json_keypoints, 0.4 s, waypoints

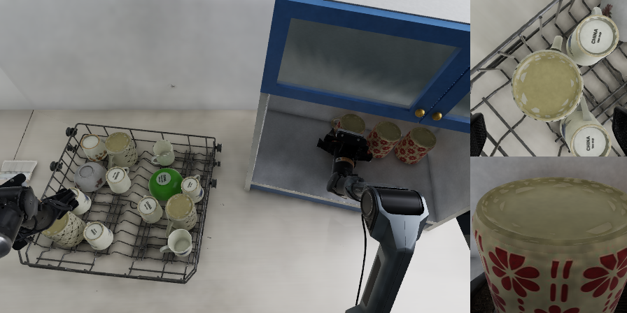R 544 -424 100, 90 -36 -23, -38 -93 0, 81. L 277 393 162, 21 20 -96, 69 -73 0, 99. Camera 11 -2 871, 52 -7 -85, -6 -100 4
{"right": {"points": [435.6, -379.9, 127.6, 562.8, -376.7, 99.9, 524.8, -470.6, 99.7]}, "left": {"points": [251.7, 369.9, 276.7, 317.5, 350.0, 161.6, 235.7, 436.9, 161.7]}}

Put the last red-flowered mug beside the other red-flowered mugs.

{"right": {"points": [435.2, -381.5, 127.5, 559.3, -386.4, 100.0, 527.6, -464.3, 99.7]}, "left": {"points": [251.4, 369.3, 276.7, 316.7, 349.2, 161.3, 234.6, 436.4, 161.8]}}
